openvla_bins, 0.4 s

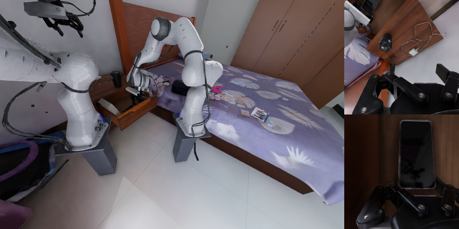R -351 -84 1068, -28 87 41, -83 -43 35, 79. L -560 -442 614, -20 33 92, -97 8 -24, 88. Camera 538, 12 -75 -65

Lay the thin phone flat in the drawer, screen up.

128 128 128 127 128 128 110 128 128 128 128 128 128 254
